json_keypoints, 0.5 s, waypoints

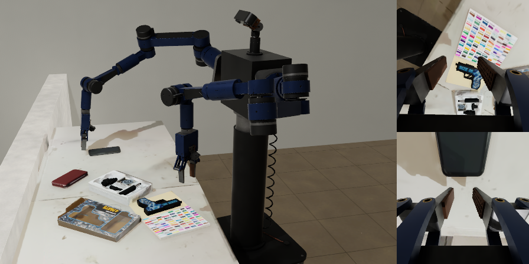R 652 -483 46, 14 -1 -99, 7 100 0, 33. L 359 247 150, 0 0 -100, 87 50 0, 53. Base. Head -8 55. Camera 848 1595 853, -35 -87 -34, -93 37 0
{"right": {"points": [635.1, -480.9, 164.5, 649.8, -509.0, 45.8, 653.5, -456.0, 45.6]}, "left": {"points": [358.6, 246.6, 270.1, 390.5, 265.1, 150.2, 327.1, 228.8, 150.0]}, "base": [0.0, 0.0, 0.000], "head": [-0.138, 0.959]}

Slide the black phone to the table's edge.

{"right": {"points": [635.2, -481.9, 143.1, 649.8, -510.2, 24.3, 653.6, -456.6, 24.1]}, "left": {"points": [358.6, 246.8, 270.1, 391.0, 265.3, 150.2, 326.7, 228.6, 150.0]}, "head": [-0.137, 0.956]}
